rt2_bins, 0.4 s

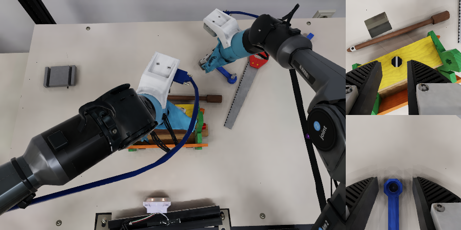R 500 -155 16, 38 32 -87, 65 -76 1, 47. L 299 -16 126, 41 -16 -90, -39 -92 -1, 33. Camera 105 -31 619, 34 -1 -94, -3 -100 0

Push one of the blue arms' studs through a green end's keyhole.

0 128 128 129 128 128 129 252 128 128 128 128 128 128 166
